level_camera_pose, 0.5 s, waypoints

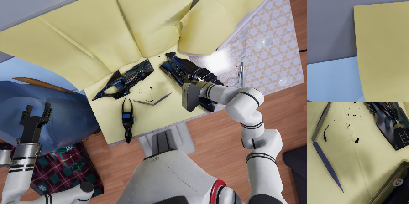R 140 657 -15, -34 93 14, -7 -17 98, 26. L -441 500 -109, -13 57 81, 99 3 13, 63. Camera 749, 0 99 -17, 100 0 0
R535664246466593514493483598026 L390625223487557581599503513063

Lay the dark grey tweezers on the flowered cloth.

R533666238480598506468487594026
